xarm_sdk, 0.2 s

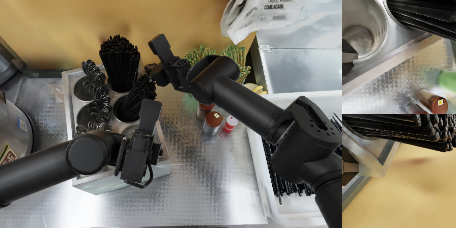R 650 134 197, 55 60 -58, 73 -68 -1, 0. L 363 121 203, 39 -6 -92, -24 -97 -4, 0. Camera 155 62 864, 43 -1 -90, -1 -100 0
right.set_servo_cartesian([649.7, 133.8, 197.4, -179.2, -54.8, 46.3])
right.set_gripper_position(0)
left.set_servo_cartesian([363.3, 120.6, 202.7, -177.8, -23.0, -14.9])
left.set_gripper_position(0)

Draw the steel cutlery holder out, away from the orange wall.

right.set_servo_cartesian([639.5, 157.0, 204.4, -180.2, -55.9, 50.6])
left.set_servo_cartesian([336.0, 102.1, 196.8, -179.8, -21.7, -17.7])
